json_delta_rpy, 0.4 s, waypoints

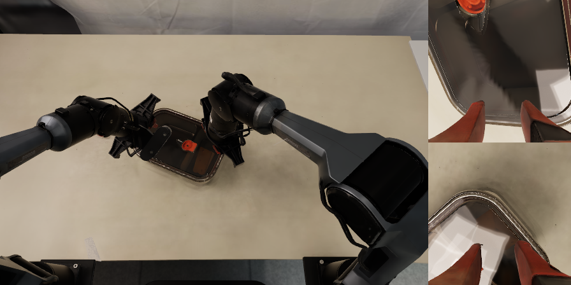R 293 -47 118, 11 9 -99, -89 -44 -13, 31. L 337 124 97, 37 -20 -91, -69 60 -41, 30. Camera -16 -34 738, 45 0 -90, -1 -100 0

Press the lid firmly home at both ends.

{"right": {"position": {"x": 8.3, "y": -119.3, "z": 37.0}, "rotation": {"roll": 3.1, "pitch": -5.5, "yaw": -17.1}, "grip": 0.98}, "left": {"position": {"x": -0.6, "y": 89.5, "z": 71.5}, "rotation": {"roll": -0.5, "pitch": -4.7, "yaw": 11.8}, "grip": 0.97}}
